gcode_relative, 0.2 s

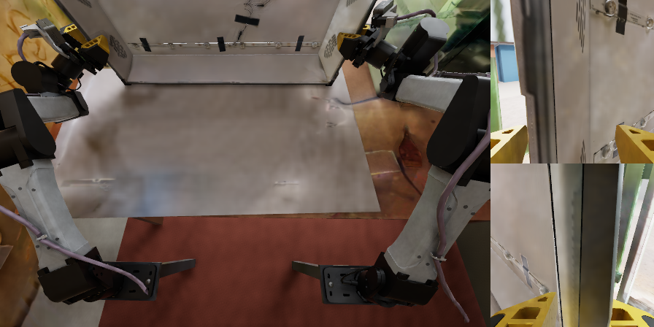R 613 -276 184, 70 71 -1, 71 -70 7, 21. L 598 396 192, 71 -63 31, -65 -75 -5, 61. Camera 69 -16 564, 39 1 -92, 1 -100 0

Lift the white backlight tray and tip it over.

T1 G91 G1 X-0.2 Y0.2 Z0.4 A0.1 B-0.3 C0.2 S0.0
T2 G91 G1 X-2.0 Y2.3 Z0.0 A0.3 B0.7 C-0.4 S79.6
